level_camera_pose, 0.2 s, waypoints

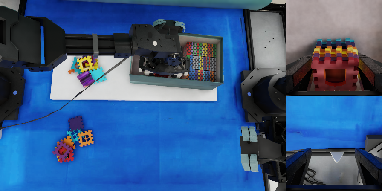R 354 529 -35, 2 100 0, 2 0 100, 58. L 94 622 203, 1 100 1, 100 -1 -7, 47. Camera 655, 6 98 20, 100 -6 0
R589632241502600500502500600058 L524656301501600501600499493047

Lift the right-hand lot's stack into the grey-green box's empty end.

L524656301501600501600499493060
